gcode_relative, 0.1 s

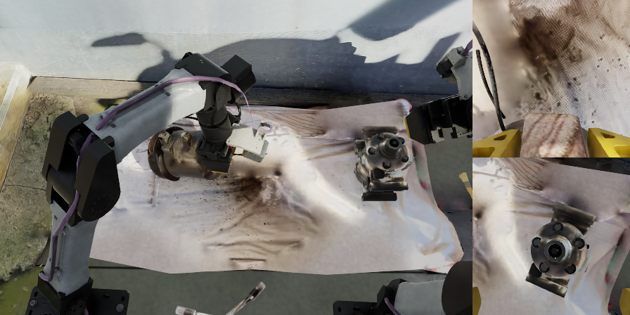R 297 -341 291, 46 26 -85, 39 -92 -7, 85. L 300 21 111, -13 -19 -97, -97 23 8, 39. Camera -89 -17 822, 48 2 -88, 5 -100 0

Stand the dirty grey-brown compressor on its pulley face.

T2 G91 G1 X2.6 Y15.0 Z10.0 A-3.8 B-0.3 C0.7 S0.0
